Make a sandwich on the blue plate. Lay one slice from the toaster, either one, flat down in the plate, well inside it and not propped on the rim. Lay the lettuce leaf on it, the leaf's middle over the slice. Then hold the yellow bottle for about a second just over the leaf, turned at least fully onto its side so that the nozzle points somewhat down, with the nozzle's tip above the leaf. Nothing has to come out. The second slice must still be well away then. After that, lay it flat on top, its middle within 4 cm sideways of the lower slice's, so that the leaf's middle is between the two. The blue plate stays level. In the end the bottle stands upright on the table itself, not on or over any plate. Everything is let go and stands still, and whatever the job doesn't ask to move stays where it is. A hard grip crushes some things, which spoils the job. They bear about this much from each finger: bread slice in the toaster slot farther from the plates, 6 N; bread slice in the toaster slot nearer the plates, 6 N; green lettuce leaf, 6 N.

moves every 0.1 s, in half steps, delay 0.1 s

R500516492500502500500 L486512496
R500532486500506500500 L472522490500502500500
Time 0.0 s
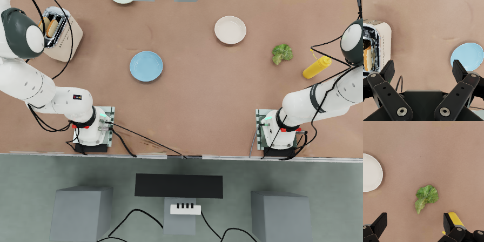C578 R648695453503600495600497495088e639623338 L386684456501600498599499488088e377622338

R500556476502510500500 L450538484500504500493
R500572468504514500500 L432548477502506500493
R498580456504516500500 L422554469504508500494
R498578448504518500500 L420552463504508500500
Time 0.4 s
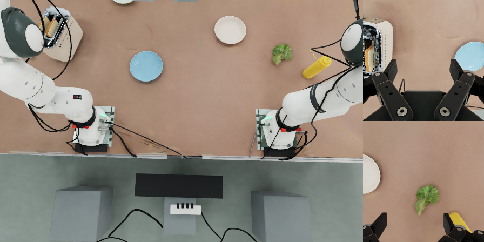C578 R649703452502600494600497491088e639623337 L380690455501600497599498487081e376622338

R498574444506518500500 L422550457506508500493
R498572444506518500500 L424546455506510500492
R498572444506518500500 L424546453506510502493
R500572444506518500500 L426546453506510502500
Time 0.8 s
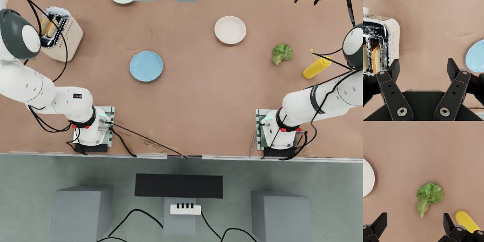C578 R648718446502600494598497481088e639622333 L368700451502600497599498484074e374622334

R500574446506516500495 L424548455504508502492
R500574446506516500495 L424548457504510502492
R500572446506518500495 L422548459504510504492
R500572448506518500500 L422548459506510504500
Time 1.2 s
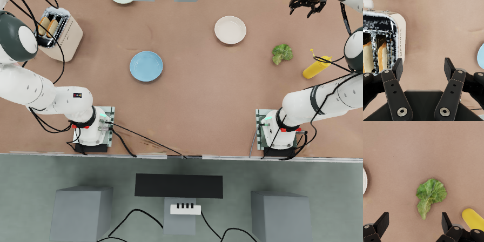C578 R648729440502600495597497475083e639622331 L358708447502600497598497482066e373621331

R500570448506518500500 L422546459506510504492
R500570450506518500500 L422546457506510504492
R498570450506518500493 L420544457504510504492
R498570450506518500493 L420544459504510504500
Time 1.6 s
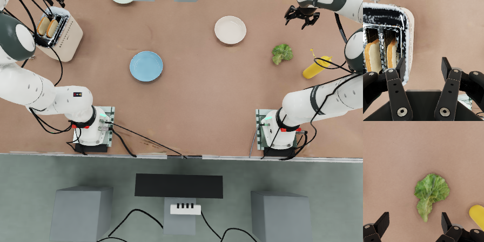C578 R648742434501600495594497467083e640622330 L348717444503600498598497479058e372621331

R498570452506518500493 L422544459504510504492
R500572454506518500500 L422546461504510506492
R500574456506518502500 L422548463504510506486
R500576458504518502500 L422550465504510506493
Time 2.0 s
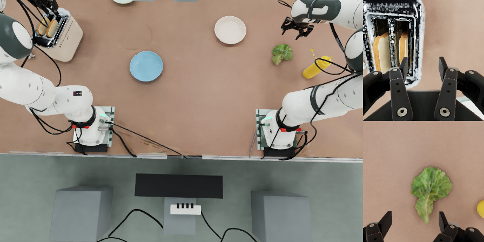C578 R648754428501600497591498459076e640622331 L337725439502600499597497477050e370621330

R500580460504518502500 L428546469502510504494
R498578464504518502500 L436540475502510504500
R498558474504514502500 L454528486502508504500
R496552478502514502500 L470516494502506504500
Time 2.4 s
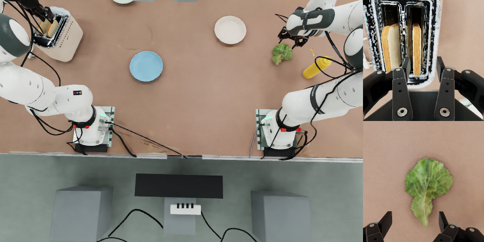C578 R648765422501600498588498453076e640622333 L328732434502600500597498474044e369621330

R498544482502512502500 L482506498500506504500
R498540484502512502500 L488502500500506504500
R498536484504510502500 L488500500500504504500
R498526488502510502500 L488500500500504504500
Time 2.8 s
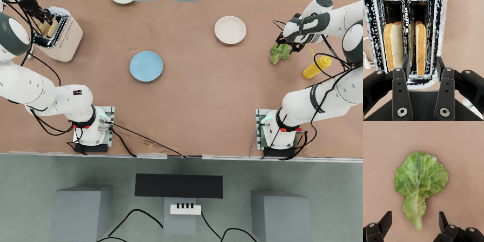C578 R648772419501600498586498449076e640623337 L326733434502600500596498473044e369621331

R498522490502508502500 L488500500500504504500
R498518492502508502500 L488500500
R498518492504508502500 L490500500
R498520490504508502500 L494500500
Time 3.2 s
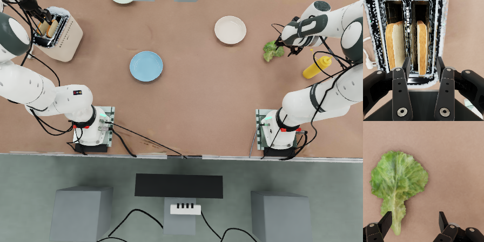C578 R648775417501600498585498447076e640624339 L326733434501600500596499472044e369621331

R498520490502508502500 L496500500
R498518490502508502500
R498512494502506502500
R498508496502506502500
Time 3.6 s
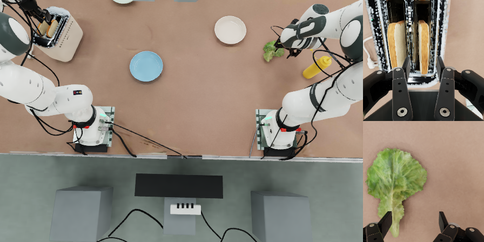C578 R648778416501600499584498446076e640624341 L325733434500600500596500472044e369621331

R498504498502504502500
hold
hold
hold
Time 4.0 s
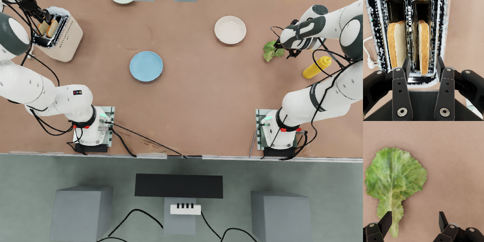C578 R648779416501600499584498445076e640624341 L325733434500600500596500472044e369621331

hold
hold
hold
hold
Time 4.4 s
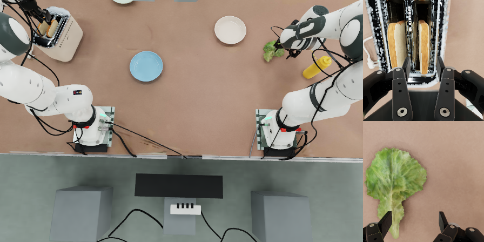C578 R648779416500600499583499444076e640624341 L325733434500600500596500472044e369621331

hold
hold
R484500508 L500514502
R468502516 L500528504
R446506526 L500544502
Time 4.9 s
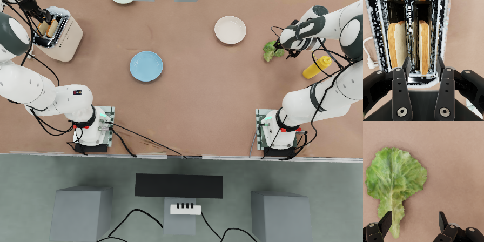C578 R647779416500600500583500444076e640624341 L325734434500600500596500472044e369621331

R430508535 L502554500
R432522537 L504554498
R440534538 L506550496
R462546530 L506532496
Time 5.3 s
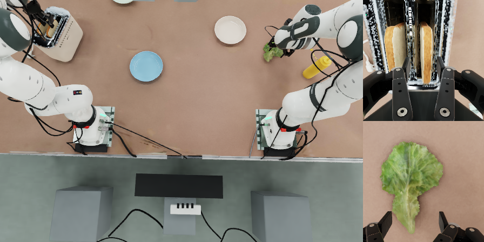C578 R638780419500600500583500445076e638625343 L324741434499600499596501472044e368622335

R478554522 L506516498
R490554518 L508504498502500498479
R494552516 L508498498502500498479
R494548516 L508498498502500496473
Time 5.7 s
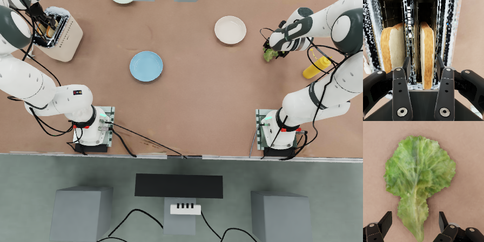C578 R635786420500600500583500445076e637628350 L324744434499600499596501471034e368623337

R494544516 L508498496502500496489
R494530516 L508498496502498496493
R492520514 L508498496
R492508514 L508480498
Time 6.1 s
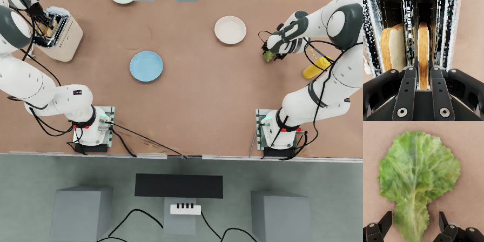C578 R636792420500600500583500445076e637631356 L324744435499600499596501471016e368623337

R492504514 L508464498
R492500512 L508436498
R492502512 L508412498
R494502510500502500482 L508394498
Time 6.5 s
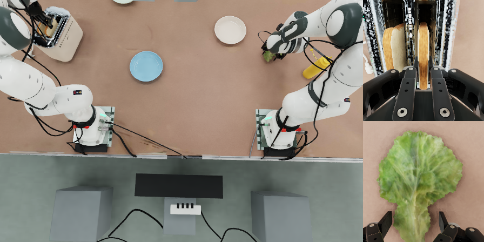C578 R635792421500600500583500445076e637631357 L324741435499600500596501471015e368622335

R496504506498502500482 L508390500
R498504502498502500482 L506416498
L506428498
L504442496
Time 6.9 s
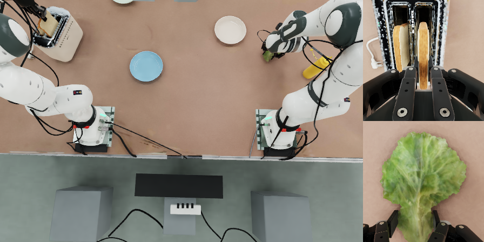C578 R634793422500600500583500444058e636632358 L325728435500600501596500471015e369621329

R502500496 L504446498
R502500496 L502448498
R502500496 L502458498
R502500496 L502462496
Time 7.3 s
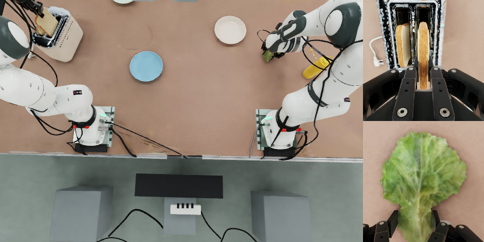C578 R634793422500600500583500444058e636632358 L325721436501600501596500471015e369621328

R502500496 L502466494
R502500496 L502464494
L502464494
L502462494
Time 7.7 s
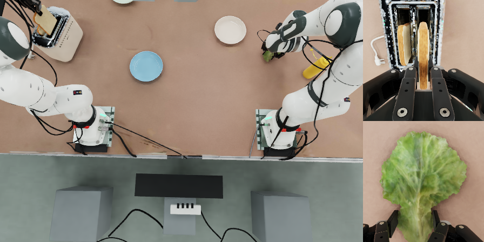C578 R634793422500600500583500444058e636632358 L325719436501600501596500471015e369621327

L502464494
L502470494
L502476494
L502482494
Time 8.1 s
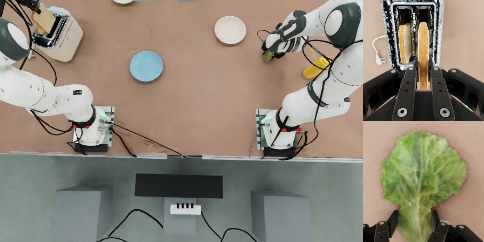C578 R634793422500600499583500443058e636632358 L325716436501600501596500471015e370621326

L502484494
L502486494
L500490496
L498494498
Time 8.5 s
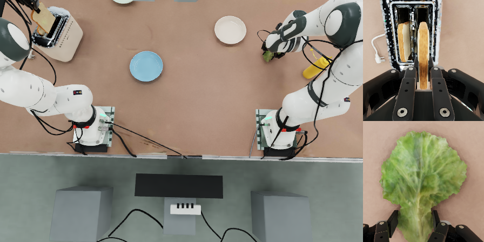C578 R634793422500600499583500443058e636632358 L325715435501600500596499471015e370621326

hold
hold
L498502498
L498502498
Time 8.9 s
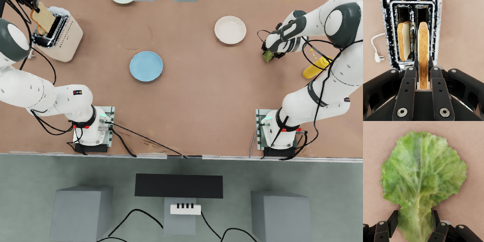C578 R634793422500600499582500443058e636632358 L325714435501600500596499472015e370621326

hold
hold
hold
hold
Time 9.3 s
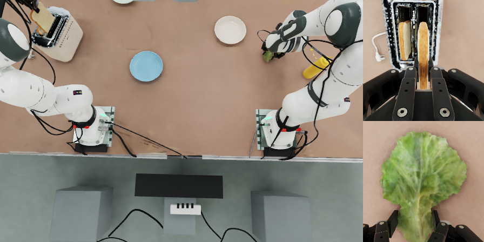C578 R634793422500600499582500443058e636632358 L325714435501600500596499472015e370621326

hold
L518502494500500496500
L538502488500498492500
L564500481498496484500
L588500475498496478500
L604498473500494472500
L612498473502494468500
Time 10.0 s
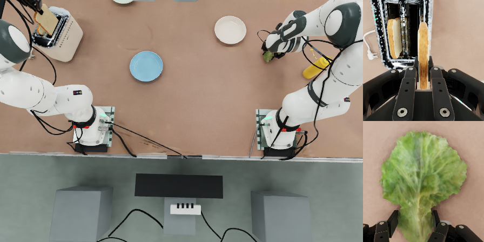C578 R635793422500600499582500443058e636632358 L331714432505600496596495473015e370621325

L614500471502492468500
L614502471502492466500
L612508471502492466500
L612512473502492468500
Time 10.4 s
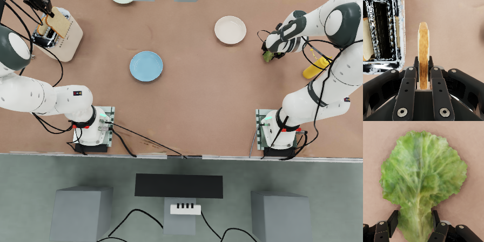C578 R635793422500600499582500443058e636632358 L346714428517598495596482476015e372620320

L610518473502492468500
L610520473502492468500
L610524475502492468500
L606526475502490468500
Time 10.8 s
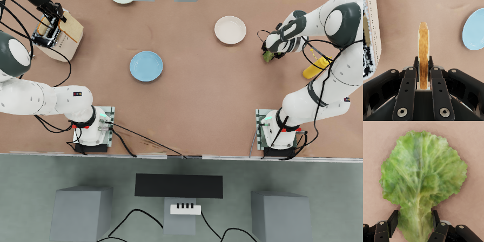C578 R635793422500600499582500443058e636632358 L359718424529595493593470479015e372620317

L604530477502490470500
L600534481502490470500
L598538483504488472500
L596540487506488472500
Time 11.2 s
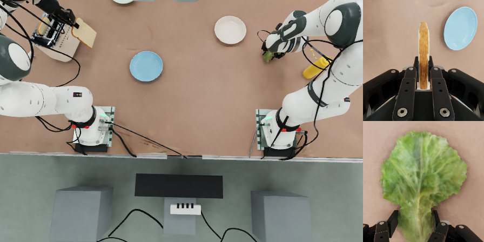C578 R635793422500600499582500443058e636632358 L373723419541591491589458482015e372620315

L594542487506488472500
L594540487506488472500
R500498502500500500508 L592540487506490472500
R500498502500500500508 L590540487508492474500
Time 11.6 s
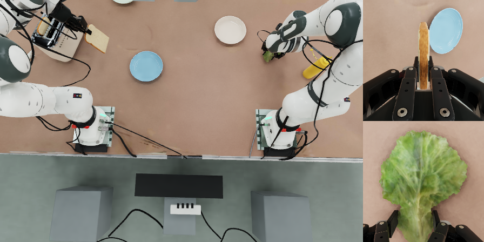C578 R635793422500600499582500443058e636632358 L386730415551585490584448488015e372620315

R500498502500500500508 L588540487508492474500
L588542489508490474500
R500498502500500500491 L586544489508490474500
R500498502500500500491 L584546491506490474500
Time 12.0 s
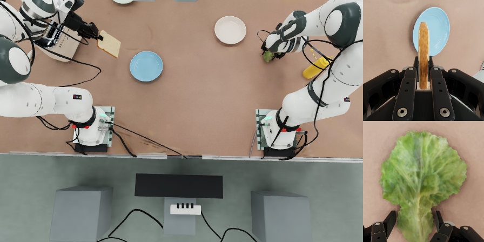C578 R635793422500600499582500443066e636632358 L399736411561579491578439490015e372620315

R500498502500500500491 L582548491506490474500
L582552493504490474500
L580558495504490476500
L578562497504490478500
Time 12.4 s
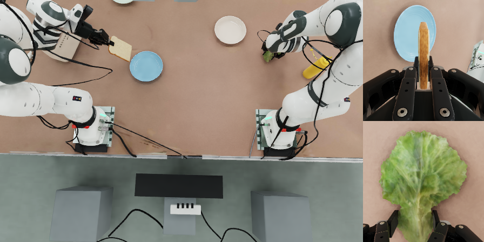C578 R635793422500600500582500443057e636632358 L412741407570571493570429493015e372620317

L578562497502490478500
L576564497502490478500
L574564497502490480500
L572566497502488480500
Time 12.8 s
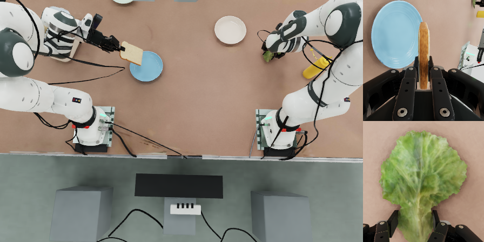C578 R635793422500600500582500443057e636632358 L425747403579561493561421495015e374620324

L568568497502488482500
L558568498502490484500
L540558502502492490500
L526556508502492492500
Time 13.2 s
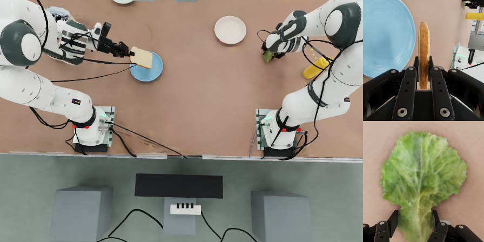C578 R635793422500600500582500443057e636632358 L436755400584553494553415498015e377622333

L518550514504492494500
L516546520504490494500
L514544520504492494500
L510542522504492496500
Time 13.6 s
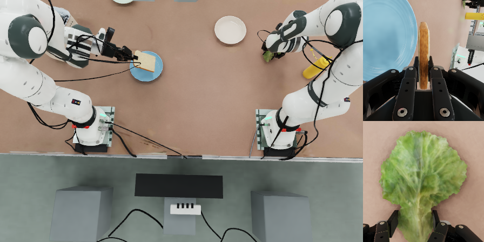C578 R635793422500600500582500443057e636632358 L439760398586551494551414499015e379623340

L506540522504494498500
L504538524506492498500
L504536522506492498500
L504536520506492498500
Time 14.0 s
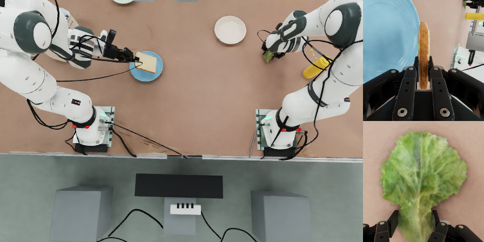C578 R635793422500600500582500443057e636632358 L439764398586551494551414499015e380624345

L502532520504494498500
L502526520504494498500
L500522522506494498500
L500518522506492500500
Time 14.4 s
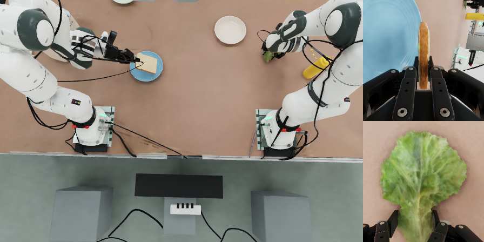C578 R635793422500600499582500443057e636632358 L440766398586550494550413500015e381625347

L500518520506492500500
L500516520506492500500
L498516516504494500500
L496516512
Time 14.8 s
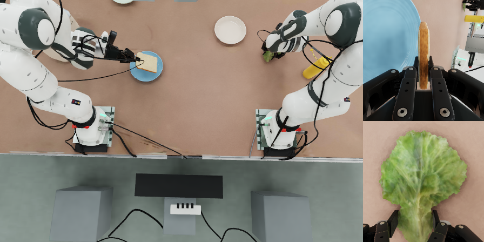C578 R635793422500600499582500443057e636632358 L440766400587549497549413499015e381626349

L496512508
L496506506
L496502504
L496498502
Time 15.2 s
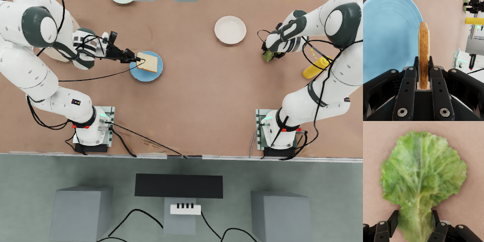C578 R635793422500600499582500443057e636632358 L440768401587549498549413499015e382627351

L498496500
L498496498
L500496498
L500496498
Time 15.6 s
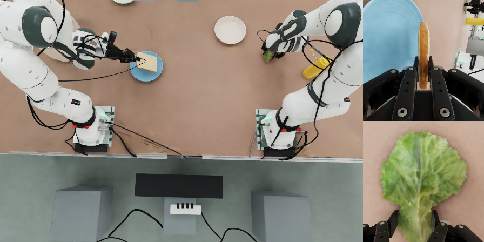C578 R635793422500600499582500443057e636632357 L440768401587550498550413499015e382627351

L500496498
L500496498
L500496498
L500496498
L500496498
L500496498
L500496498
L500496498
L500496498
L500496498
R500484500 L500496498
R500468500 L500496498
R500440500 L498498496
R500420500 L498498496
R502414500 L498500496
R502420496
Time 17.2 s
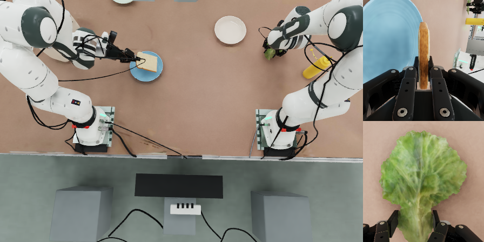C578 R634786422500600498582499443057e636629352 L440768401587550498550413499015e382627350

R502446494
R502474490
R502494488
R502504486
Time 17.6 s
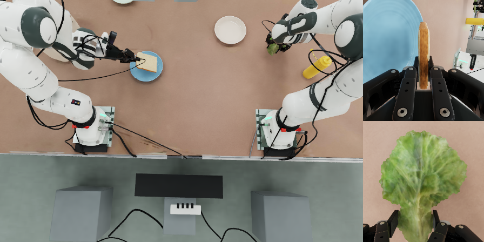C578 R634777423499600499582500443057e637625344 L440768401587550498550413499015e382627350

R502506488
R502504490
R502504494
hold
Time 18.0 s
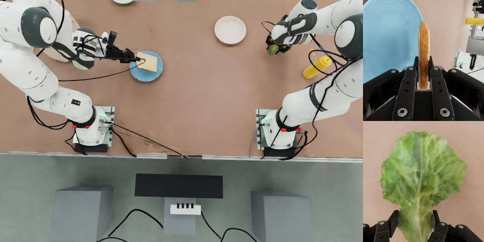C578 R634778422499600498582499443057e637625344 L440768401587550498550413499015e382627350

hold
R500498504
hold
hold
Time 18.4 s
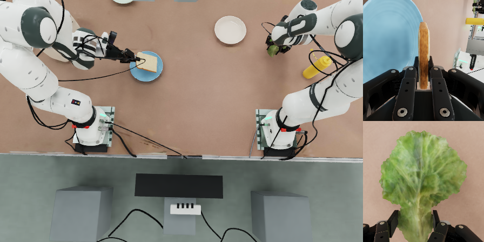C578 R635778422500600499583499444057e637625344 L440768401587550498550413499015e382627350

hold
hold
hold
hold
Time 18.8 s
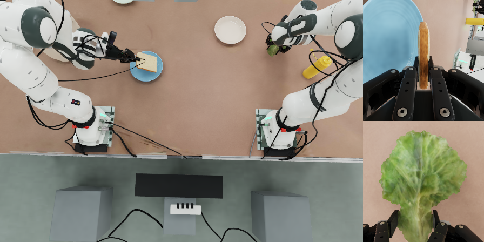C578 R635778422500600499583500444057e637625344 L440768401587550498550413499015e382627350

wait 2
R482496496500498500500 L500510500
R462492494502496500500 L500520500
R436484487502494500500 L500530500
R416480485502492502500 L500540500
R406476481500490502500 L500538500
R404476479500490502500 L502536502
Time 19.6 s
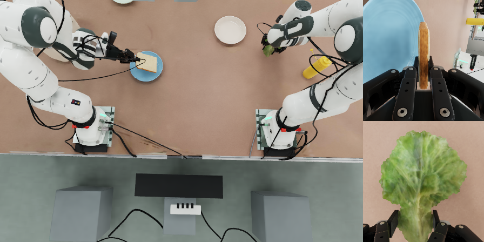C578 R624776421500600501585501447057e635624341 L439769400586550498550414500015e382627351

R404478477500490502500 L502530506502500500520
R406480475498490502500 L504526508504500498520
R406484475496492502500 L504524510504500498520
R406484475496492502500 L504524508504500498506
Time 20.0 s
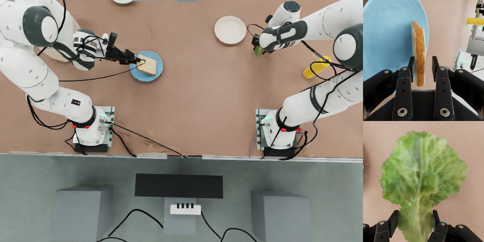C578 R611773419499600503587502451057e633624338 L439770400586550498550414501033e382627352

R406488477496492502500 L500532508504502498520
R404488479496492502500 L496536506502502500520
R402490481496492502500 L480526506500502498519
R400490485496492502500 L464510506500500498505
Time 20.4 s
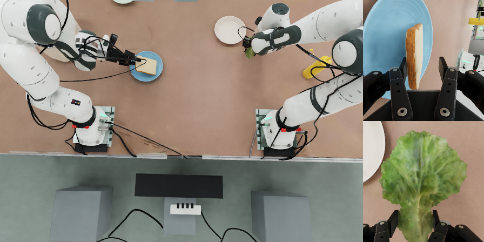C578 R597772415499600503589503455057e630623336 L439774400586551498551414499053e383629355

R398492487496490502500 L448492506
R398496489494490500500 L440478502
R396500489494490500500 L440450494500504496500
R396506491494490500500 L444426490500506496500
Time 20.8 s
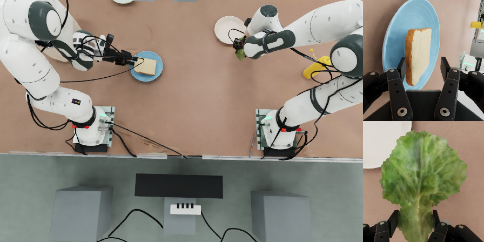C578 R583769412498600505592504460057e628623335 L432776403586551501551414500056e381630357

R394512493494490500500 L450402488500506496500
R392516493494490500500 L456384486
R392520493492490500500 L450380484498504502500
R390520493492490500500 L444384480498504506500
